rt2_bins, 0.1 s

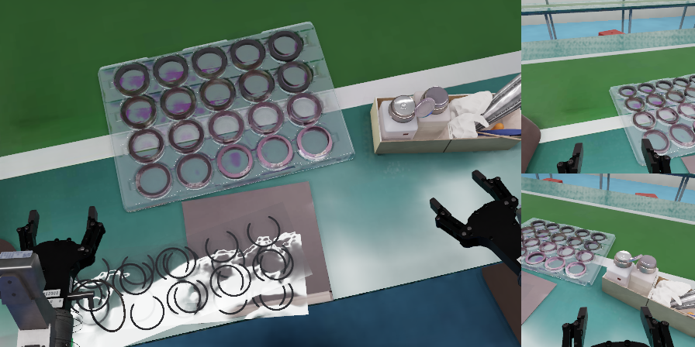R 383 -305 138, 88 30 -37, 34 -94 5, 64. L 469 222 138, 95 -17 -25, -17 -99 2, 70. Camera 169 20 998, 33 -8 -94, -22 -97 0

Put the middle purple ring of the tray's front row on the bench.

0 134 138 127 122 137 133 53 128 128 128 128 128 128 0
